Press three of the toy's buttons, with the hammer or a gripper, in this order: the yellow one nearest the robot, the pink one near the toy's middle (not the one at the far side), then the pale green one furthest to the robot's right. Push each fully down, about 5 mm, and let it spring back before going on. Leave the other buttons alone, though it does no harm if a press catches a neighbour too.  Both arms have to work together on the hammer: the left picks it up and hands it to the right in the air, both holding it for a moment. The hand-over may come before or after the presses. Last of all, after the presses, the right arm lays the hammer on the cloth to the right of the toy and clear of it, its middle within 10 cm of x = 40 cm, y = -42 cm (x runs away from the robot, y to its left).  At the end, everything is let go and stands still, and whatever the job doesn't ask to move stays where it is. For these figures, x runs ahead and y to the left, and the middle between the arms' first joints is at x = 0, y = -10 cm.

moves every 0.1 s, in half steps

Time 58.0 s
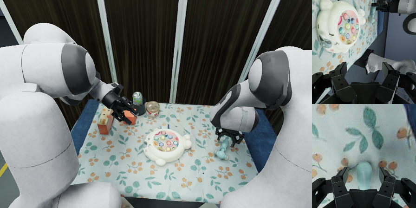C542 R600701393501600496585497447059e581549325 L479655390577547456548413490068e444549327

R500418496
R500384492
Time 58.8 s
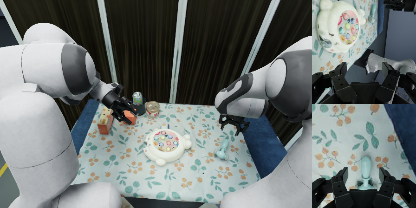C542 R600681395500600498586499448059e581542310 L479655390577547456548413490068e444549327

R499498472494502498500
R499496474494502498500
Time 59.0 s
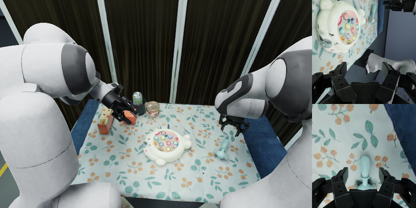C542 R600682394501600497586498448059e581542310 L479655390577547456548413490068e444549327

R497494480
R495492486
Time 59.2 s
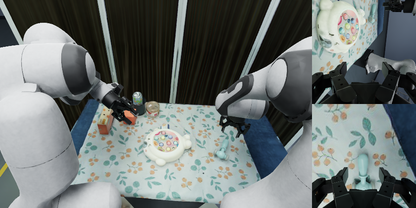C542 R600682392501600495585497448059e581542309 L479655390577547456548413490068e444549327

R494492494
R494494498
